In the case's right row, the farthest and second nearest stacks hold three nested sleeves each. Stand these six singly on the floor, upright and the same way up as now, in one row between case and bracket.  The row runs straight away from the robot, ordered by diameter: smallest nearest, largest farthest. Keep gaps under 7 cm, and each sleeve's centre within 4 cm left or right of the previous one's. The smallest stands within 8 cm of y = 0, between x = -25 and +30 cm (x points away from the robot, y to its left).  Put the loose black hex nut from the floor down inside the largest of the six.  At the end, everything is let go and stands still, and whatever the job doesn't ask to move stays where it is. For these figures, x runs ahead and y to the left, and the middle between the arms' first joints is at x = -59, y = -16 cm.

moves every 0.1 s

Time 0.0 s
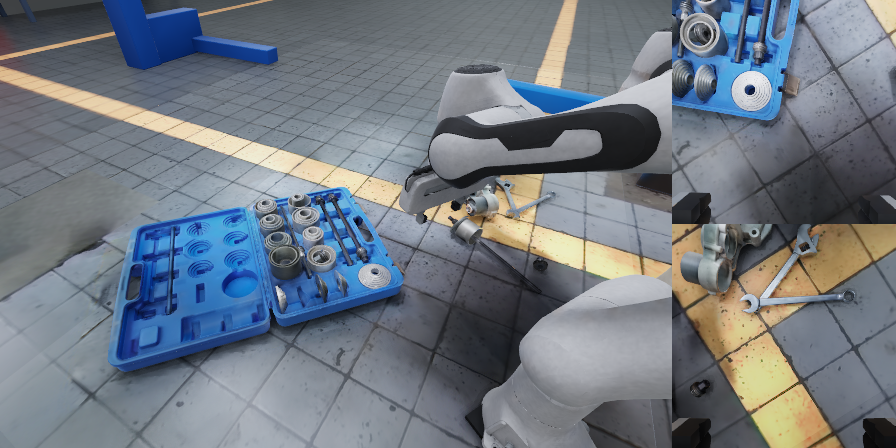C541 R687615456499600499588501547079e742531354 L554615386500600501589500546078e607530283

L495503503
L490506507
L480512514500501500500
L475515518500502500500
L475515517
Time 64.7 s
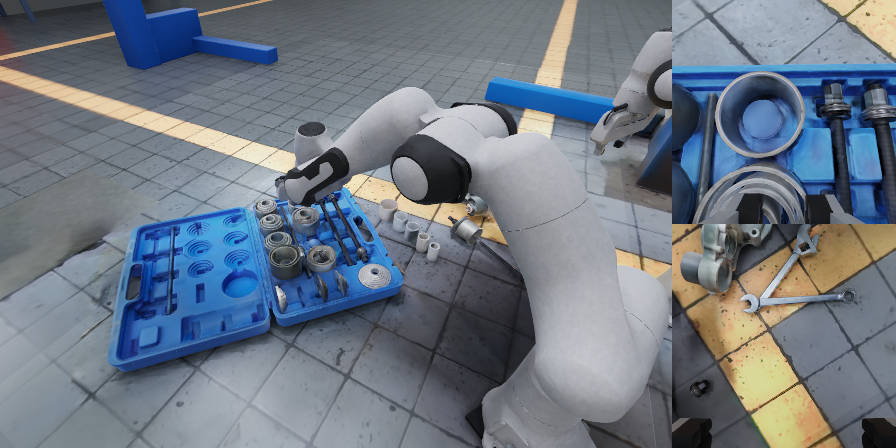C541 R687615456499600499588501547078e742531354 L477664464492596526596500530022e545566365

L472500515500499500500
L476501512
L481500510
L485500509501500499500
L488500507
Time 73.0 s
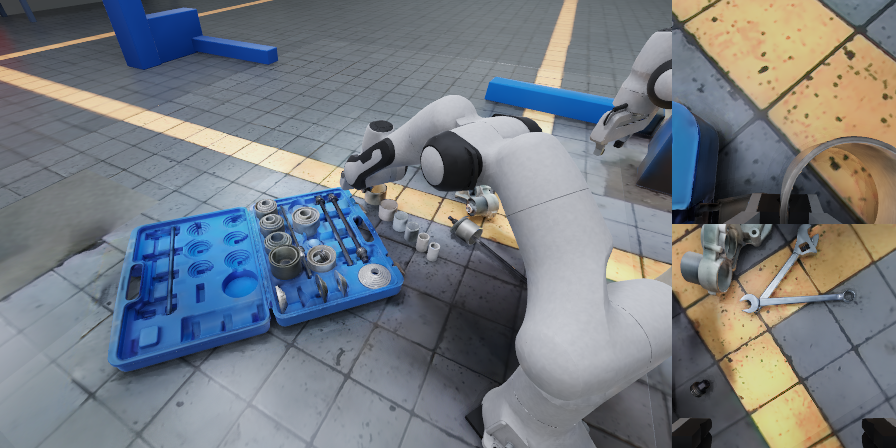C541 R687615456499600499588501547078e742531354 L527677494493596526596499529004e564575382

L498509501
L499506502
L500506501
L499507501
L499507501
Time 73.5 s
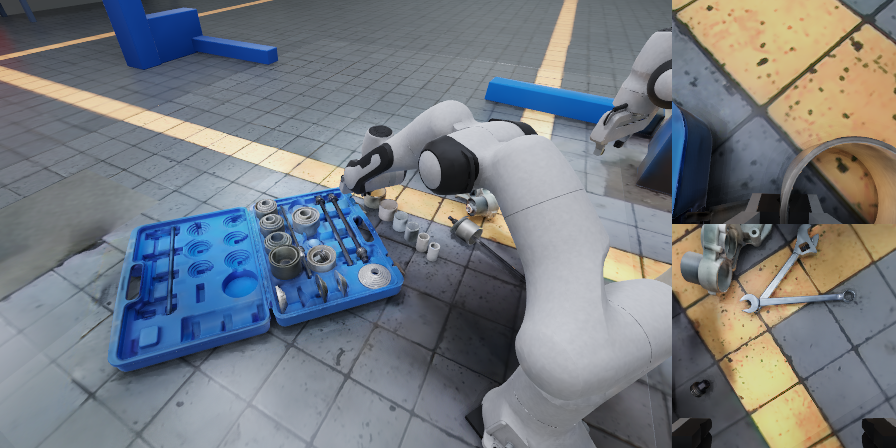C541 R687615456499600499588501547078e742531354 L527680494493596526596499529004e564578383

L499503501
hold
L500500500500500501517
L500499500500500501517
L499500499500500501512
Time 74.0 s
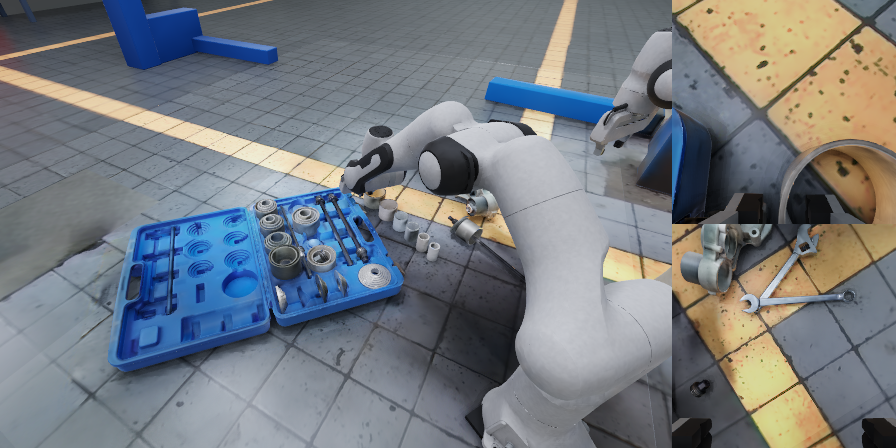C541 R687615456499600499588501547078e742531354 L526680494492596527596500529022e564578383

L500502498
L500502499
hold
hold
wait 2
L500493500
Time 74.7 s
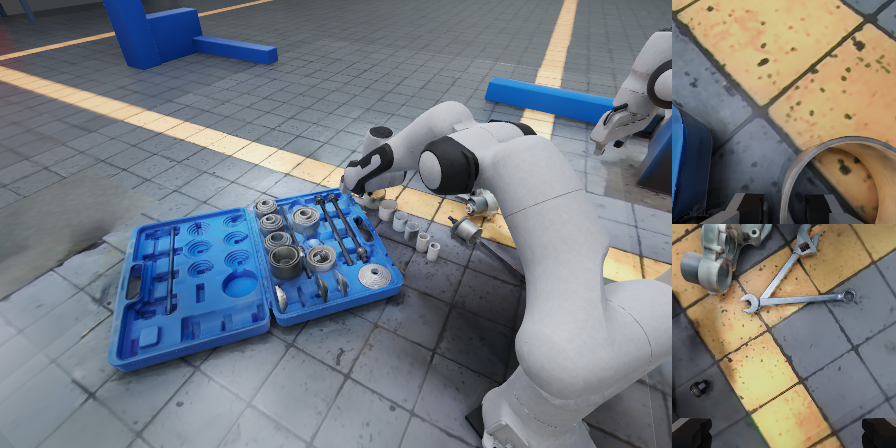C541 R687615456499600499588501547078e742531354 L526680494492596527596500529021e564577382

L500485500
L503474497499502500500
L507469494498504500500
L516474488497505499500
L522482484498505499500
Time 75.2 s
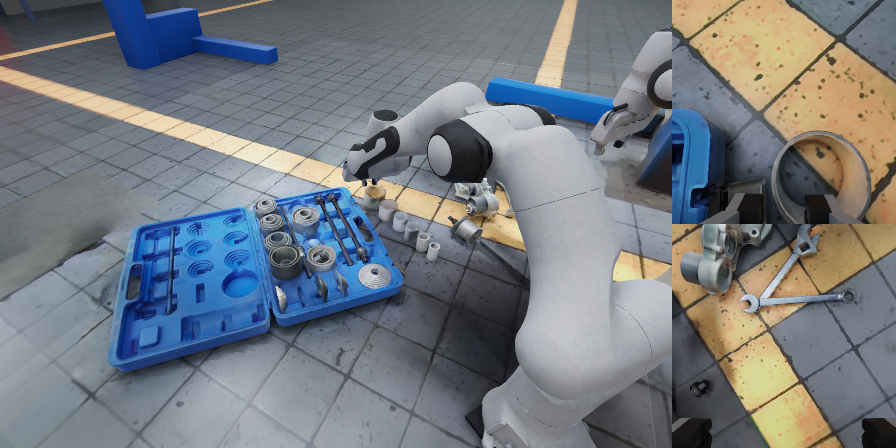C541 R687615456499600499588501547078e742531354 L530667492493597524597501524021e566568379

L528493480498505500500
L530497479499505500500
L529499480498505500500
L527499481499505500500
L528499480499505500500
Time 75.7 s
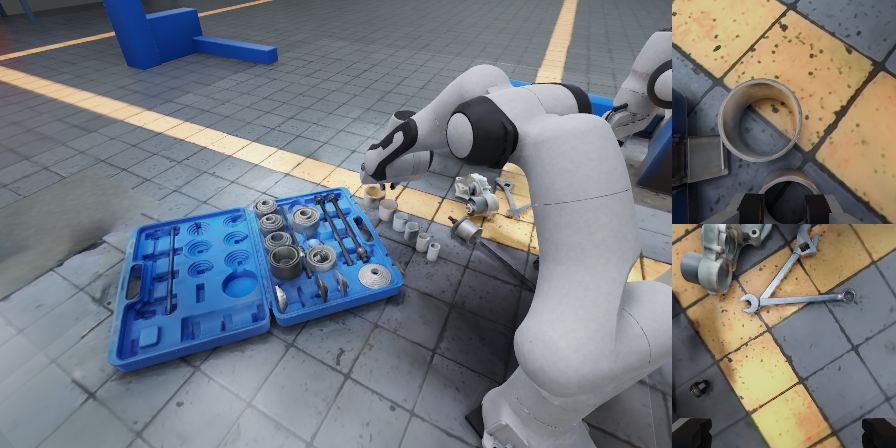C541 R687615456499600499588501547078e742531354 L545666482495597522599502515021e572557374

L529500480499505500500
L528500480498505500500
L528499480498504500500
L527500480499504500500
L528500480499505500500
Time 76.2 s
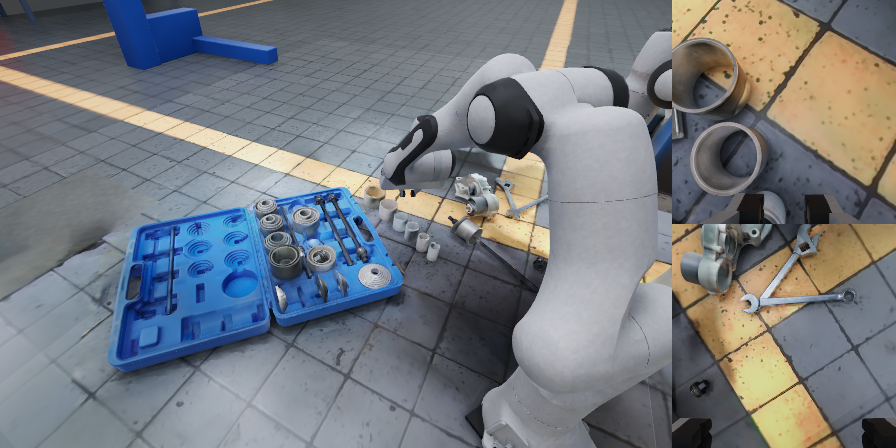C541 R687615456499600499588501547078e742531354 L560666472497598519600502506021e577550369

L529500480498505500500
L528499481498504500500
L528498481499504501516
L528500480499505501516
L527500480499505500509
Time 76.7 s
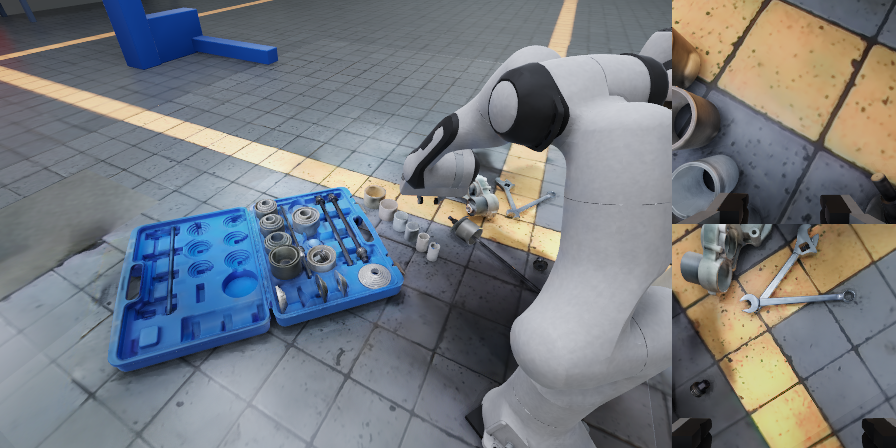C541 R687615456499600499588501547078e742531354 L576666463497599516600503497038e582544364

L528499480498504500500
L528499480498504500500
L528500480498505500500
L528500481499505500500
L527499480499505500500
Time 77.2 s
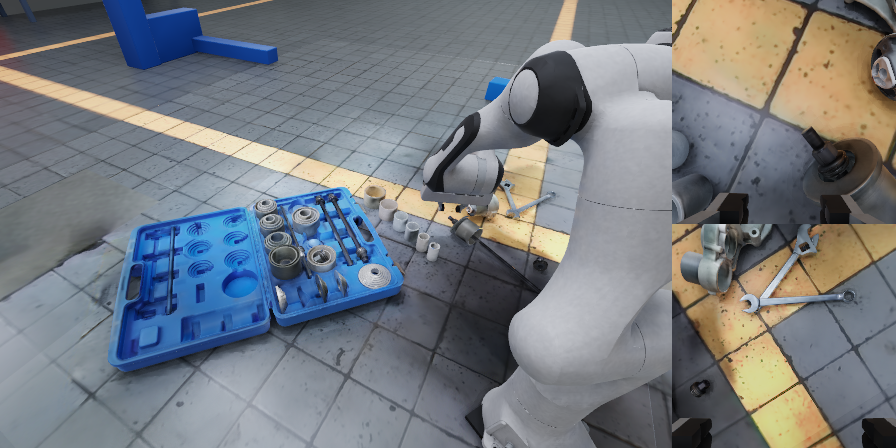C541 R687615456499600499588501547078e742531354 L590666453499599513599503488038e587540360

L528499480499504500500
L528499480498504500500
L527500481498505500500
L527500481498505500500
L528499480499504500500
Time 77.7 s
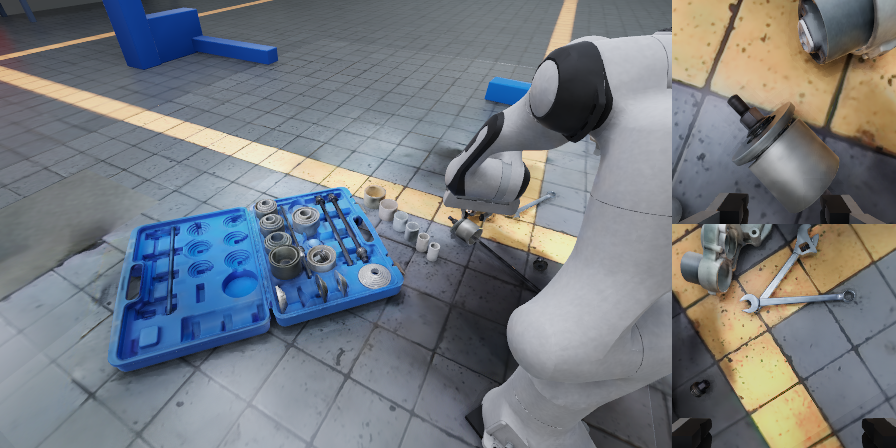C541 R687615456499600499588501547078e742531354 L605666443500600510598502480038e591537355

L528499480498504500500
L527499481498504500500
L527500481498505500500
L527500480499505501500
L528499480499504501500
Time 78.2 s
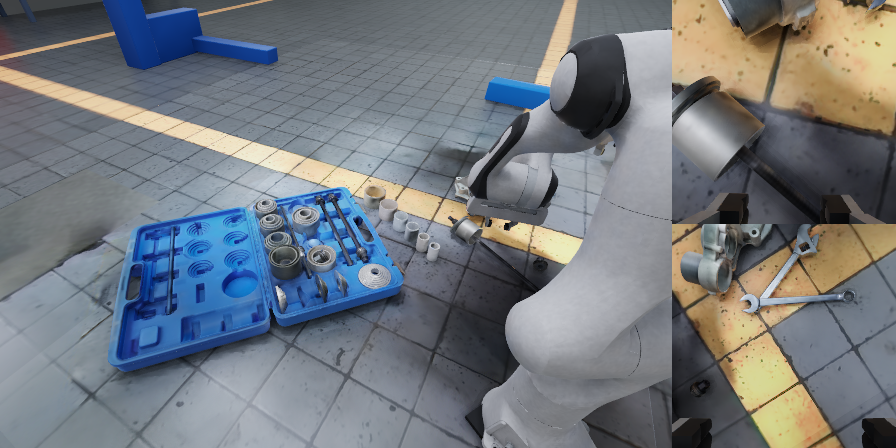C541 R687615456499600499588501547078e742531354 L622666432500600507596502471038e596535351

L528499481498504500500
L527499480498505500500
L526500481498505500500
L527499480498504500500
L528500480498504500500
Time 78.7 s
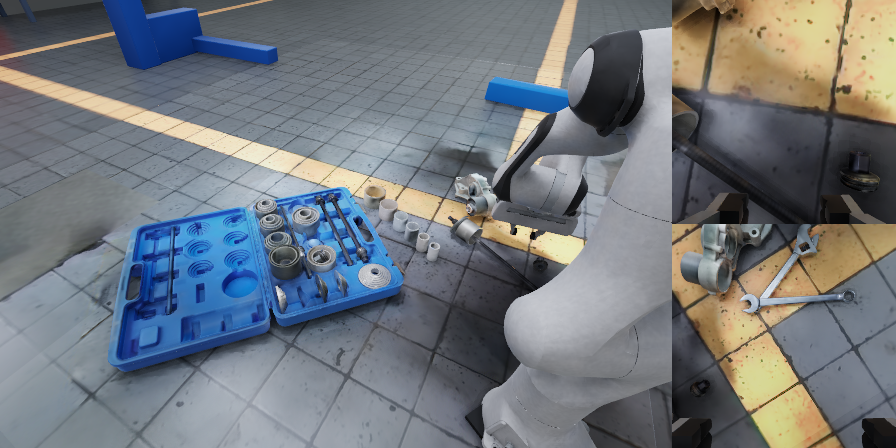C541 R687615456499600499588501547078e742531354 L635666424500600504593501463038e600534349

L527499481498504500500
L524502483498504500500
L518505486498504500500
L515507489
L513506491499502500500
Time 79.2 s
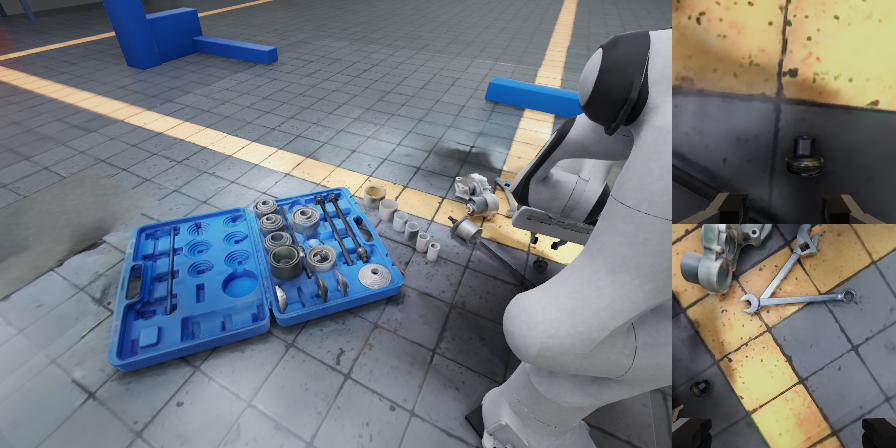C541 R687615456499600499588501547078e742531354 L646668416500600501590500457038e603534348

L511503493
L508502495500502500500
L504502497
L502504498
L502507498
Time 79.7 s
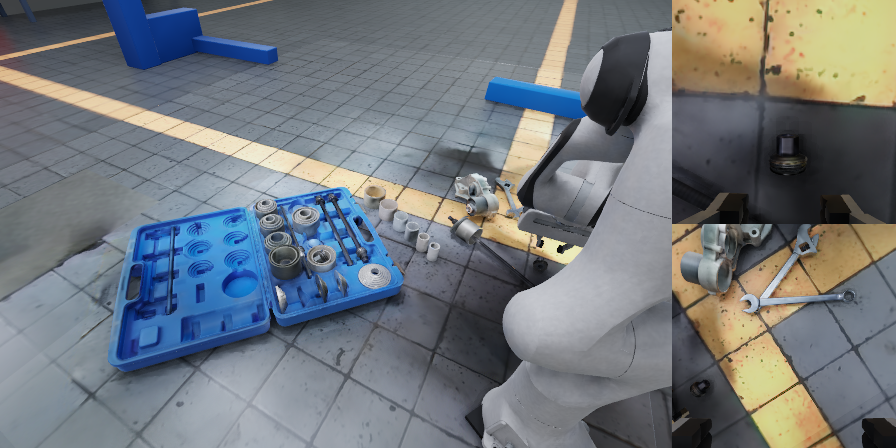C541 R687615456499600499588501547078e742531354 L649669414500600501589500455038e604534349

L502508498499501500500
L502508499
L502506500
L502503500
hold
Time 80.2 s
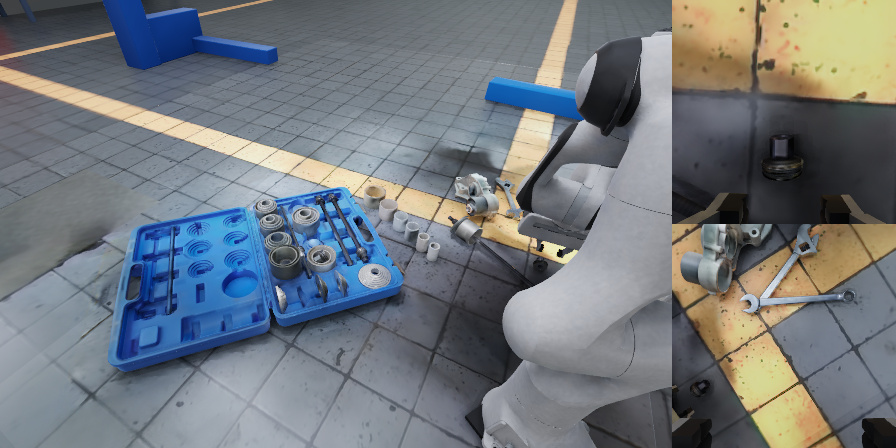C541 R687615456499600499588501547078e742531354 L650672414500600500589500454038e605536352

hold
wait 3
L501507504
L503513508
L505522513500498500500
L506525514500497500500
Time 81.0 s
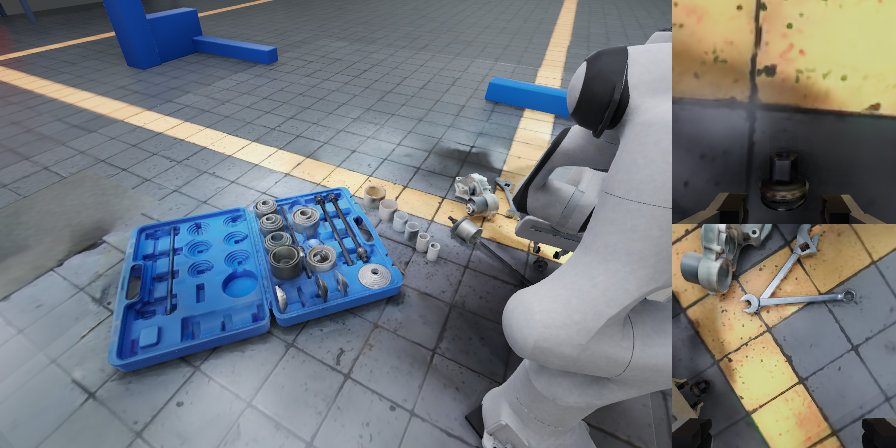C541 R687615456499600499588501547078e742531354 L651680418500600500590500456038e607540358

L504523509
L502519504
L500515501
L501514501
L501509501
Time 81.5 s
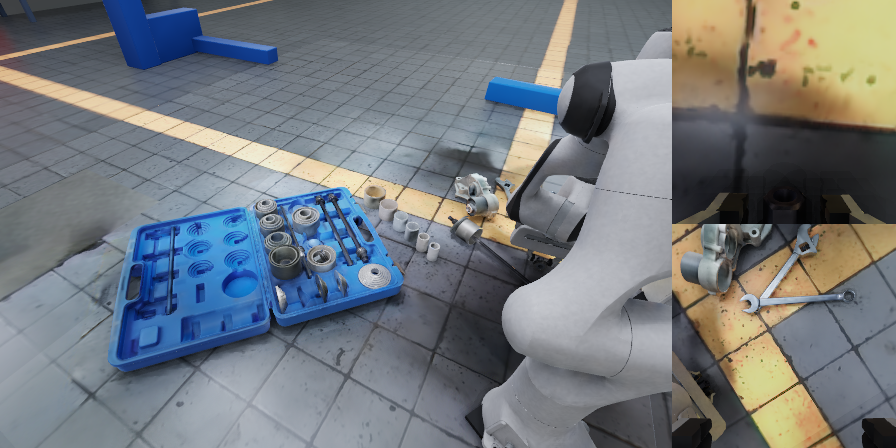C541 R687615456499600499588501547078e742531354 L652687418500600499590500457038e609546364

L501503501
L500498501500500500494
L500498501500500500494
L500500500500500500489
L500500500500500500489
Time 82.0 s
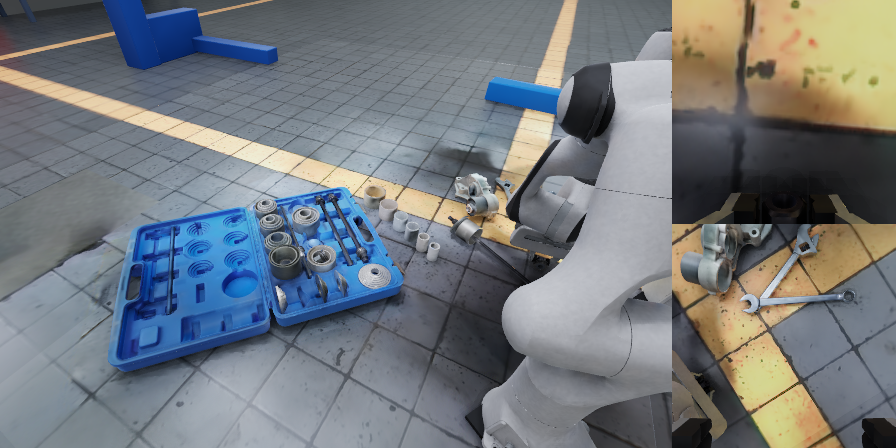C541 R687615456499600499588501547078e742531354 L652688419500600500590500457022e610546364

L500500500500500500489
L500500500500500500489
L500500500500500500494
L500500500500500500494
L500493500500500500494
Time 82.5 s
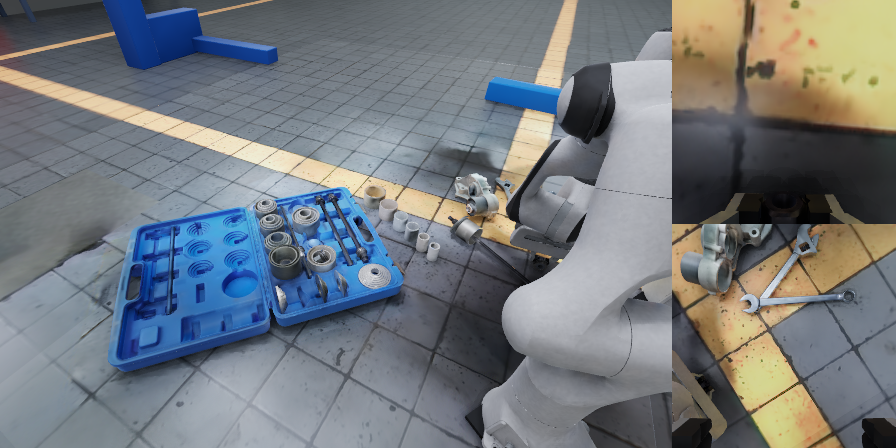C541 R687615456499600499588501547078e742531354 L652687419500600500590500457022e609546364

L500487500500500500504
L500475500
L500469499
L499467498
L499469498
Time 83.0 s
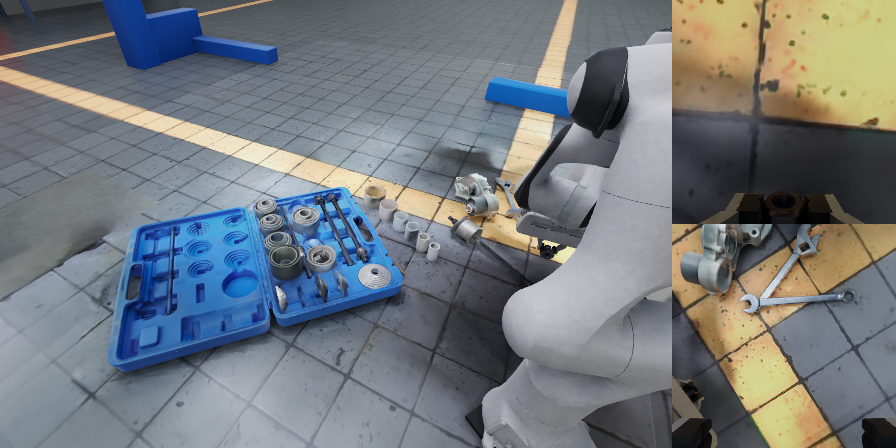C541 R687615456499600499588501547078e742531354 L652674419499600500590501457022e606539356

L499470498
L500469499
L500475499
L500482499
L500493499
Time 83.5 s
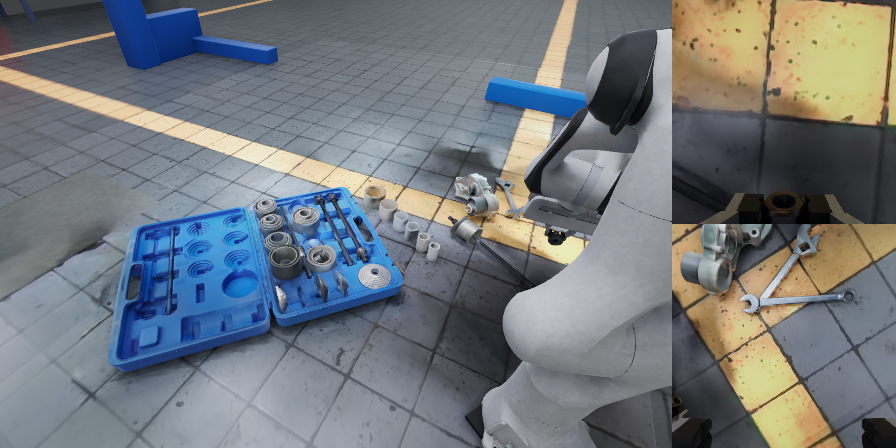C541 R687615456499600499588501547078e742531354 L652662419499600500590501457022e604533347

L500498499
hold
hold
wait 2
L494500504500499499500
L488500508500498499500
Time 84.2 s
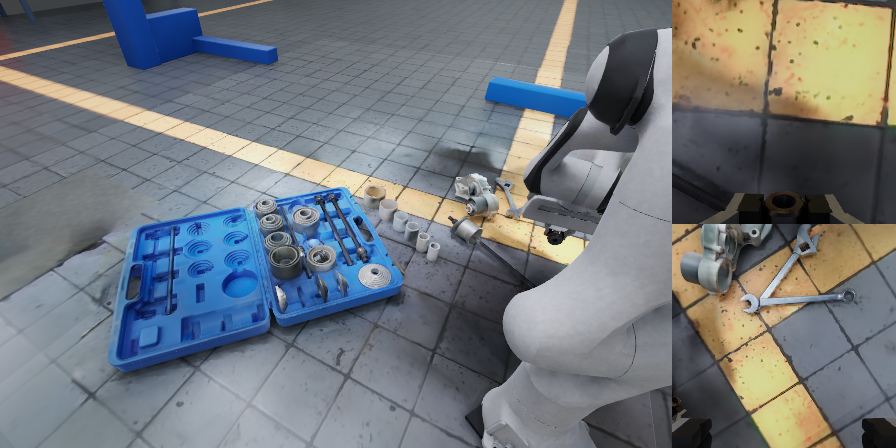C541 R687615456499600499588501547078e742531354 L651661420500600500591500458022e603533347

L477500515500497500500
L472500519500496500500
L473500520500496500500
L473501519500496500500
L474501518500496500500
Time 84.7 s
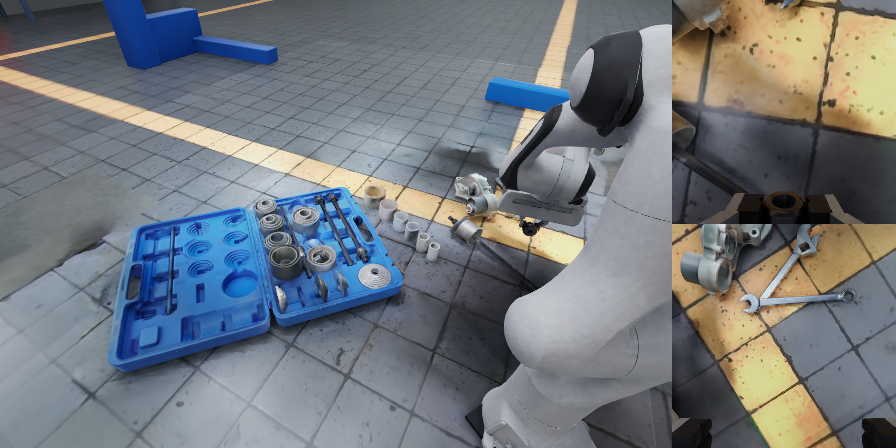C541 R687615456499600499588501547078e742531354 L636661429500600500594500465022e600534349

L473500518500496500500
L473500519499496500500
L474500519499496500500
L474500519499496500500
L473501519500496500500
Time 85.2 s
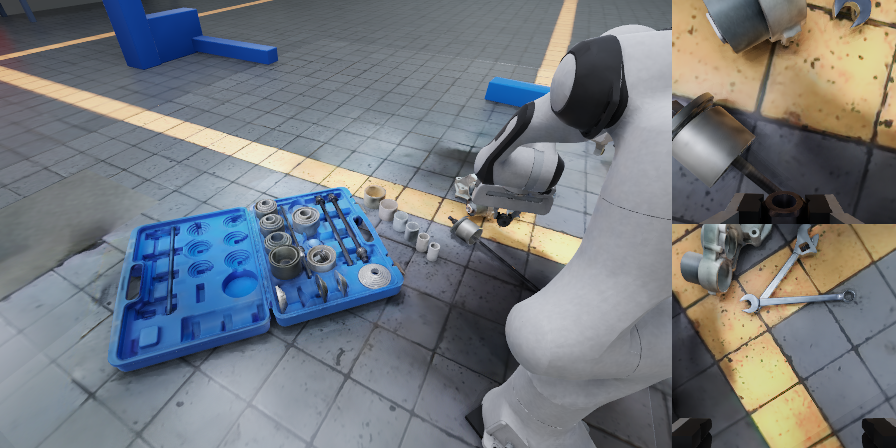C541 R687615456499600499588501547078e742531354 L621661439500600500596500473022e595535353

L473501519500495500500
L473501519500496500500
L473500519499496500500
L473500520499496500500
L474500520500496501500
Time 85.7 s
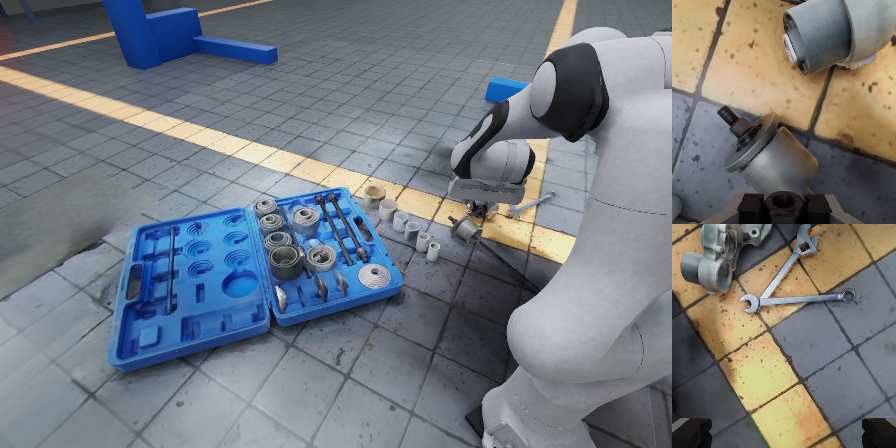C541 R687615456499600499588501547078e742531354 L607661449500600500598500481022e591538357

L473501519500496500500
L473501519500496500500
L472500519499496500500
L473500519499496500500
L474500520499496500500
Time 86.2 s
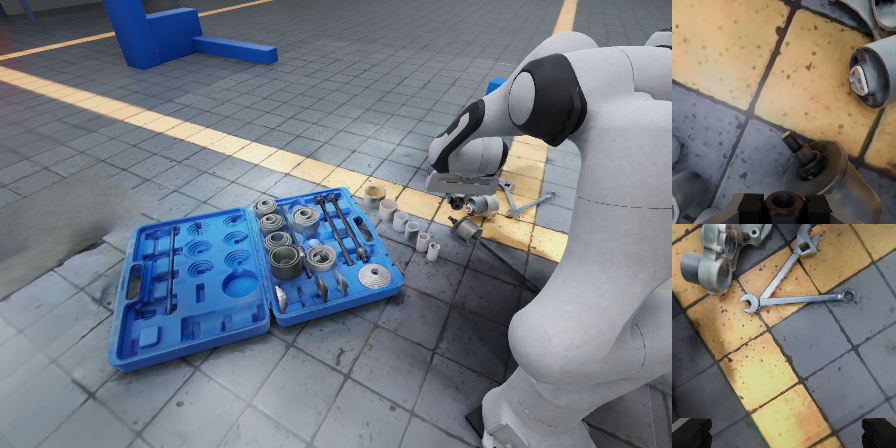C541 R687615456499600499588501547078e742531354 L592661458500600500599500489022e587542362

L473501520500496500500
L472501519500496500500
L473501519500496500500
L474500519499496500500
L473500520499496500500
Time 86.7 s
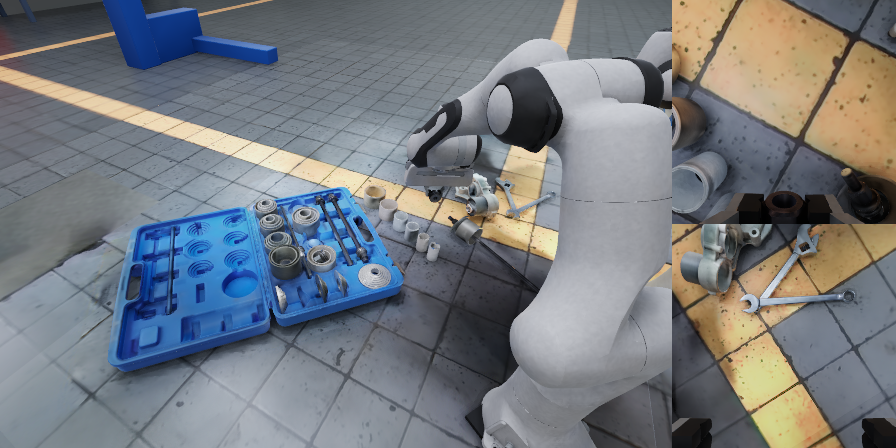C541 R687615456499600499588501547078e742531354 L577661468500600500600500497022e582548368

L473501520499496500500
L473500519500496500500
L473500519500496500500
L473500520500495500500
L473501520499496500500
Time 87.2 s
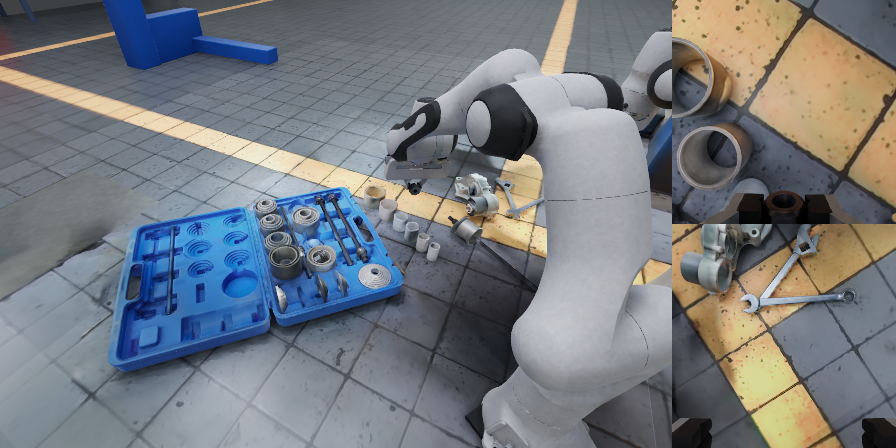C541 R687615456499600499588501547078e742531354 L562661478500600500600500506022e577555373

L473501520499496500500
L472500520499496500500
L473500520500496501500
L473501520500496500500
L473501520499495500500
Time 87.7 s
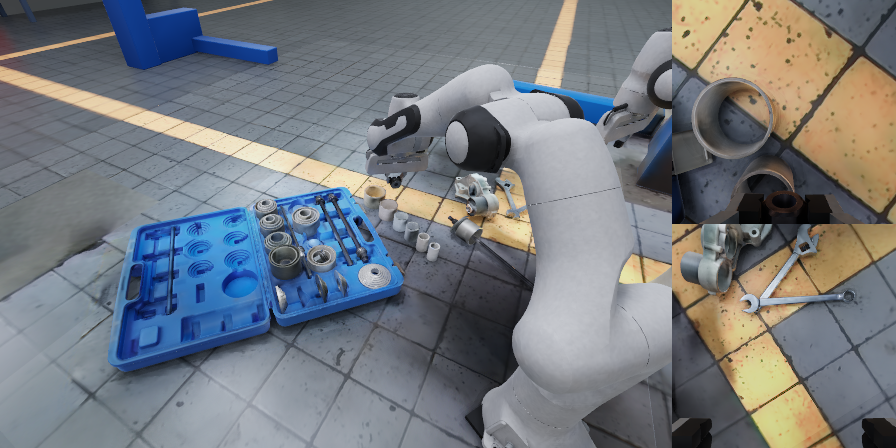C541 R687615456499600499588501547078e742531354 L548662488500600501599500514022e573565379

L472500519499495500500
L477505517499496501500
L485510513500497500500
L489512510500498500500
L490508508500498500500
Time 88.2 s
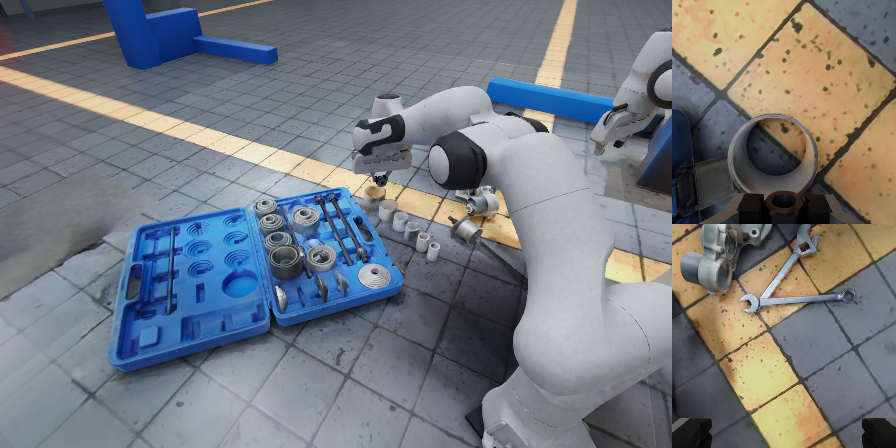C541 R687615456499600499588501547078e742531354 L538666495500600500598499520022e569577384

L491505506
L494504505499498500500
L497506503
L499506502
L500507501500499501500
